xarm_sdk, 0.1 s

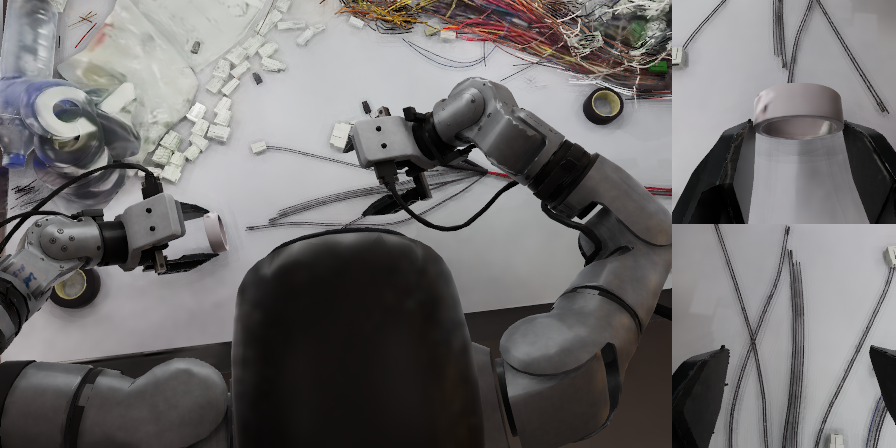R 250 -37 66, -13 70 -70, 99 15 -3, 78. L 208 159 51, 12 -78 -62, -99 -15 -1, 50. Camera 41 19 742, 23 -3 -97, -12 -99 0
right.set_servo_cartesian([250.2, -37.1, 65.7, -177.9, -45.2, 97.2])
right.set_gripper_position(833)
left.set_servo_cartesian([208.4, 159.5, 50.5, -178.8, -51.8, -82.4])
left.set_gripper_position(528)

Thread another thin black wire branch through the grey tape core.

right.set_servo_cartesian([249.3, -31.8, 64.5, -178.3, -45.2, 98.1])
right.set_gripper_position(850)
left.set_servo_cartesian([205.8, 166.0, 49.7, -179.7, -51.9, -80.6])
left.set_gripper_position(66)
